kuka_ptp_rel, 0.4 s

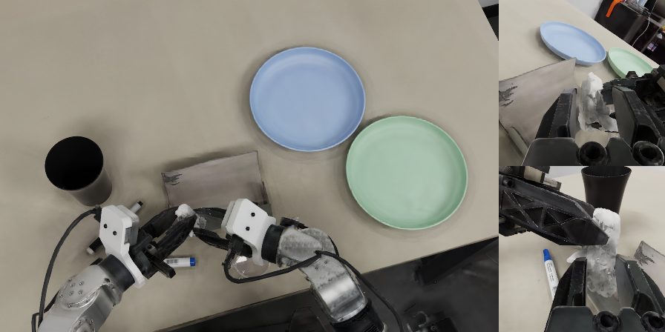R joints -15 -9 17 -16 7 35 39, 305 44 95, 47 85 -23, 88 -48 0, 19. L joints -10 27 4 -22 -51 54 -25, 311 61 118, 58 -78 -22, -67 -61 42, 27. Camera 68 7 942, 34 -6 -94, -16 -99 0

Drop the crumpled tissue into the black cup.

R: PTP_REL {A1 -0.08, A2 -0.02, A3 0.01, A4 -0.02, A5 0.10, A6 0.17, A7 0.06}
R: GRIP(0.0)
L: PTP_REL {A1 -0.01, A2 0.09, A3 -0.05, A4 0.01, A5 -0.06, A6 -0.05, A7 0.22}
L: GRIP(3.5)
